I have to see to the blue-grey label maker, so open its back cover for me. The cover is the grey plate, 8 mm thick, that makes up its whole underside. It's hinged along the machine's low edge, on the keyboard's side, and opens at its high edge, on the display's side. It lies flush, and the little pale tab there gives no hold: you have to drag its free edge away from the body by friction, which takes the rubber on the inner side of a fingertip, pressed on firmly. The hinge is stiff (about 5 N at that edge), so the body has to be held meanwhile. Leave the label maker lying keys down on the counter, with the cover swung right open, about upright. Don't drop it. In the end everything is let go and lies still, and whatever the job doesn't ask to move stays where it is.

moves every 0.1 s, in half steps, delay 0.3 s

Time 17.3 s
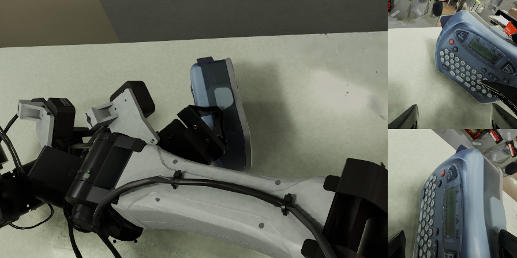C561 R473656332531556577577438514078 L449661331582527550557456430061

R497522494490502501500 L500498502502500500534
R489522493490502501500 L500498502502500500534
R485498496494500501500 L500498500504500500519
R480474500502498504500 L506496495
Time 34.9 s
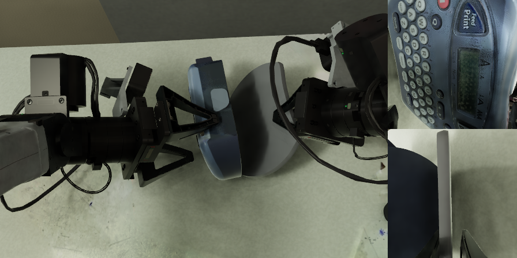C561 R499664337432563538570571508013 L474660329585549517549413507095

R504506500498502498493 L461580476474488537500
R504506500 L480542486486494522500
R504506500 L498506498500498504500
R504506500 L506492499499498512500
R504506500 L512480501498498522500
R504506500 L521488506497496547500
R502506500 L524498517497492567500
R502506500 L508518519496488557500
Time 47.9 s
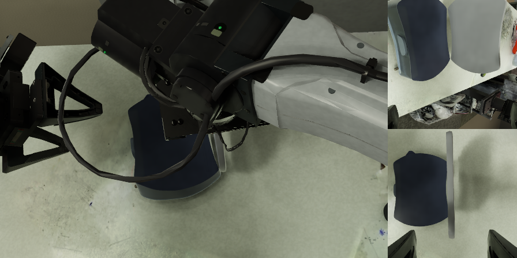C561 R482633325487589544599509511060 L442637324572568514568427505095

hold
hold
hold
hold
hold
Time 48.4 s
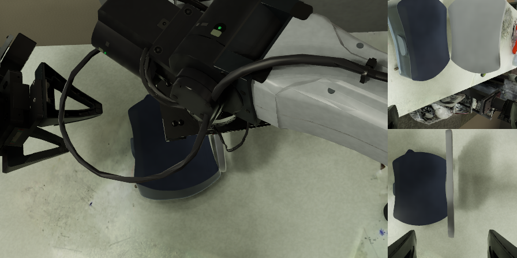C561 R482633325487589543599509511060 L442637324572568514568427505095

hold
hold
hold
hold
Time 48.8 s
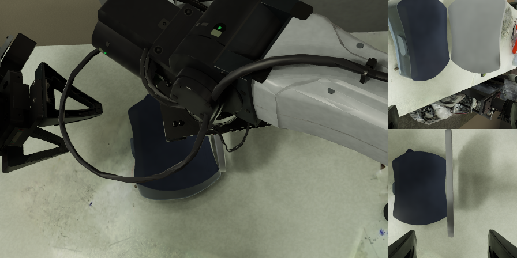C561 R482633325487589543599509511060 L442637324572568514568427505095

hold
hold
hold
hold
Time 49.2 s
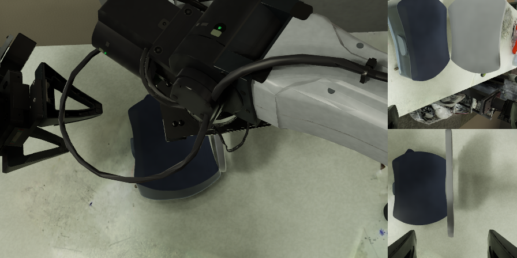C561 R482633325487589543599509511060 L442637324572568514568427505095

done
